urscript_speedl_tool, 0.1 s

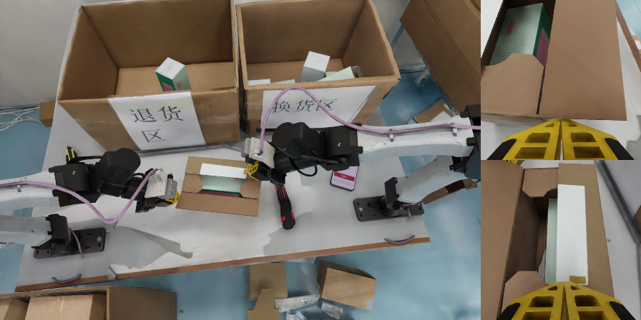R 14 681 300, -76 65 6, 9 1 100, 0. L -190 723 243, 75 66 1, -2 3 -100, 0. Camera 865, -2 90 44, 100 2 0

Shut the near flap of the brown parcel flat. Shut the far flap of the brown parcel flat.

speedl(in_tool([-0.002, -0.003, 0.002, 0.00, 0.00, 0.00]), a=5) # right
rq_move(255) # right
speedl(in_tool([-0.001, -0.004, -0.001, 0.00, 0.00, 0.00]), a=5) # left
rq_move(255) # left
